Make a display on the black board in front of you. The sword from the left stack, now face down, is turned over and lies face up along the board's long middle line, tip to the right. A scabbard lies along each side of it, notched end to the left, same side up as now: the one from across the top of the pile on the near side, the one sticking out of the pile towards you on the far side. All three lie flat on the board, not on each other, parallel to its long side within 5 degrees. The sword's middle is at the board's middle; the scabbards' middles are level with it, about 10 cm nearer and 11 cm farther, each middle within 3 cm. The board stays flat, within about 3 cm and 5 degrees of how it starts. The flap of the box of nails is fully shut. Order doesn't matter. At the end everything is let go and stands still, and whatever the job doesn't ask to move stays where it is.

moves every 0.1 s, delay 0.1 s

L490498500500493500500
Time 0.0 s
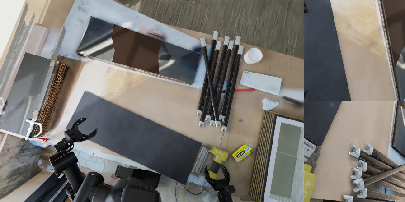C583 R607766176496560580600502504103e538742083 L403765249556558559573499432104e399745135

L480496499501486501500
L473493498502481501493
L471493498502479500493e514497485
L466492498502476501489e507490480
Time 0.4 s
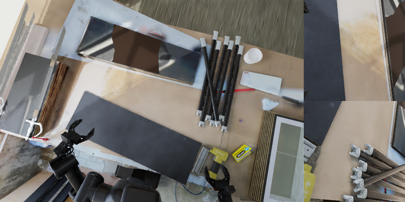C583 R607766176496560580600502504103e538742083 L395763249543557570585500448101e403745131

L462493494500474502492
L461493493500474502490
L461493492501474502493e489473473
L460494492500474502490e490476478
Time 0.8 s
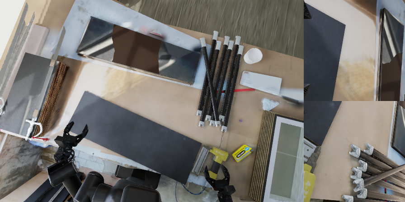C583 R607766176496560580600502504103e538742083 L380759249513555582599501483090e404740124

L459495490499474502493
L461492494501474502490
L462491496502474501493e502509509
L463491496502474501490
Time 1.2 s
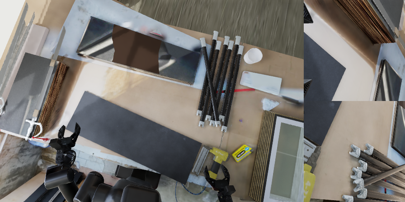C583 R607766176496560580600502504103e538742083 L363757246480555581598503522080e402737121

L463489498503474501493
L464488501503474501490
L463488501503474501493
L464485503505475501491e503524547
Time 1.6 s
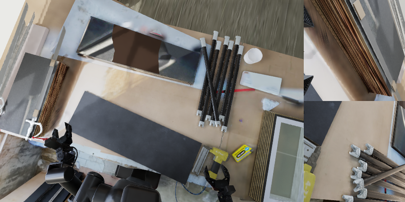C583 R607766176496560580600502504103e538742083 L347755243449554567582506557070e405747133

L464487503505474500493e499517543
L465491502503474500490
L467490504504475500493
L471490504504479500492e495507540
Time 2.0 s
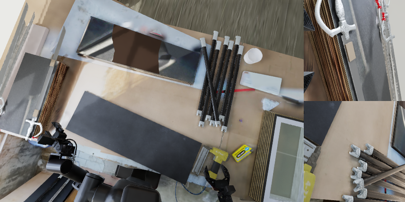C583 R607766176496560580600502504103e538742083 L331751241426550544554505584060e406754151

L475491504503482500495e493502534
L477493502502484501494
L479494503502485501495
L489497504501492500500
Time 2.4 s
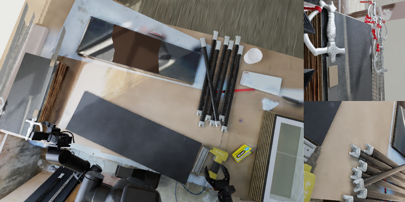C583 R607766176496560580600502504103e538742083 L320748241416548524529503596053e405756164

L498498505
L500498502
hold
hold
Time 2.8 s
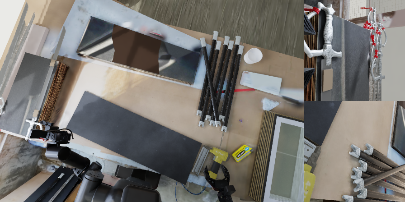C583 R607766176496560580600502504103e538742083 L318747242415548521525502597051e404756168

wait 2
L490505503
L479511506
L466518508500500500488
L458522510499500500488
L465524507499500500488
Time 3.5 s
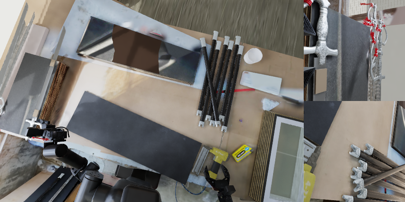C583 R607766176496560580600502504103e538742083 L309752245415548522525500597045e400754168

L476523505499500500494
L487523502
L491520501
L496512500499501500463
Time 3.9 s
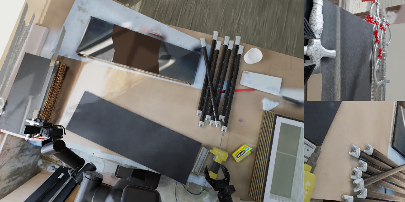C583 R607766176496560580600502504103e538742083 L300760248415548521525501597037e396753167

L499505499499500500463
L500501500500500501473
L501501500500500501481
L501501500500500500481
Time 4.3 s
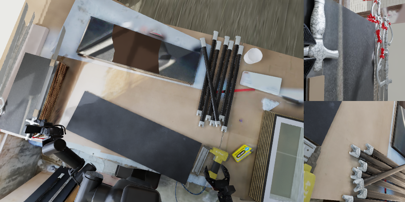C583 R607766176496560580600502504103e538742083 L299762248415548521525501597020e396753167

L500501499499500500481
L492500488
L484500476500501500490
L474500460499502500490
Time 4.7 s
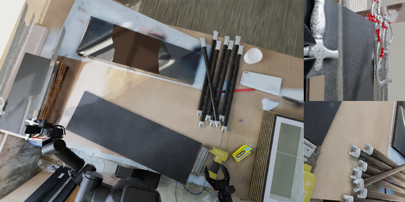C583 R607766176496560580600502504103e538742083 L298762247415548523526501597020e396752165

L468500450
L470499452498500501490
L474499459
L485500476499500501519
